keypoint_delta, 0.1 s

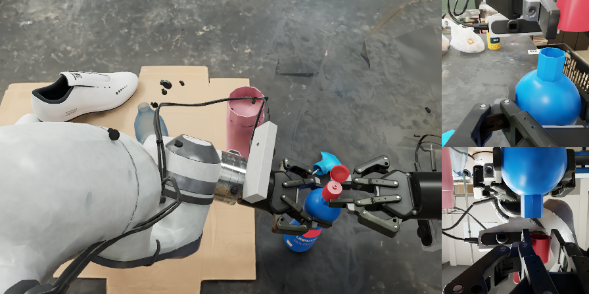R 187 579 237, -98 17 9, -9 -3 -99, 27. L 194 659 245, 95 24 -18, -18 -1 -98, 63. Camera 855, 0 87 49, 100 0 0

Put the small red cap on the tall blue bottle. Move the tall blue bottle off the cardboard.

R500506506497497475502500528 L503498498509496541494496462
